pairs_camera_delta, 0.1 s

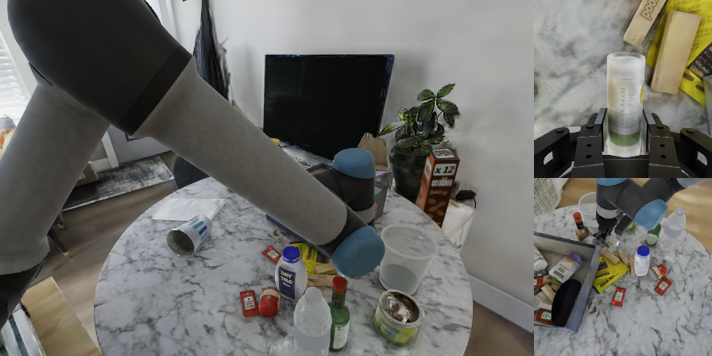R 229 209 650, 21 83 51, -40 -40 82, 29. Camera 551, -5 -89 -46

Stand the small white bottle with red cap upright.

position x=+1 y=-3 z=-2 rotation rx=+0.1 ry=+0.2 rz=-0.1 grip=-29
